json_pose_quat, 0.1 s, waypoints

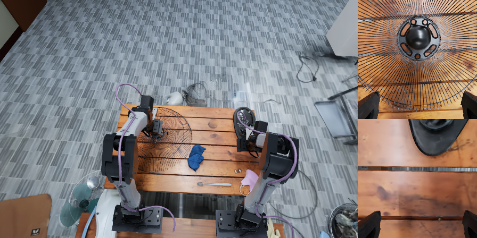R 366 -299 97, 32 0 -95, 2 -100 0, 77. L 392 203 206, 26 -1 -97, -6 -100 0, 74. Camera -92 31 1112, 52 3 -85, 5 -100 -1
{"right": {"position": [0.366, -0.299, 0.097], "rotation": [0.000, -0.987, -0.008, -0.162], "gripper": 0.077}, "left": {"position": [0.392, 0.203, 0.206], "rotation": [0.003, 0.991, -0.030, 0.131], "gripper": 0.074}}

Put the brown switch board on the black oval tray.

{"right": {"position": [0.340, -0.290, 0.108], "rotation": [-0.026, -0.969, 0.157, -0.190], "gripper": 0.079}, "left": {"position": [0.393, 0.203, 0.205], "rotation": [0.002, 0.991, -0.024, 0.131]}}
